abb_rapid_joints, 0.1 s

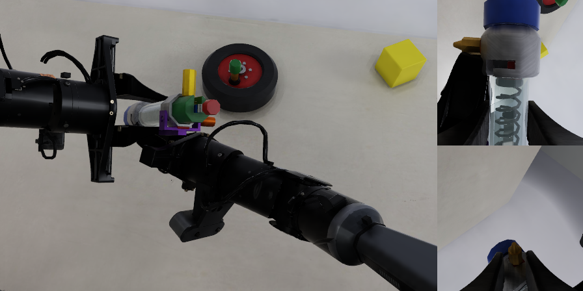R joints 43 96 -45 -44 -35 -97, 285 65 215, 42 85 -32, -45 50 74, 19. L joints -18 77 -54 -55 40 -69, 293 57 267, 39 -70 -59, 88 9 48, 30. Camera 10 -61 722, 48 7 -87, 14 -99 0
T_ROB_R: MoveAbsJ [43.0,95.6,-45.4,-44.2,-34.5,-96.9], vmax, fine, tool0;
T_ROB_R: g_MoveTo 18.9;
T_ROB_L: MoveAbsJ [-18.5,76.9,-54.1,-55.1,39.9,-68.7], vmax, fine, tool0;
T_ROB_L: g_MoveTo 30.0;

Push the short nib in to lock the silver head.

T_ROB_R: MoveAbsJ [42.9,93.4,-42.4,-46.7,-35.0,-95.7], vmax, fine, tool0;
T_ROB_R: g_MoveTo 19.0;
T_ROB_L: MoveAbsJ [-18.7,76.7,-54.4,-54.9,39.3,-68.4], vmax, fine, tool0;
T_ROB_L: g_MoveTo 0.0;
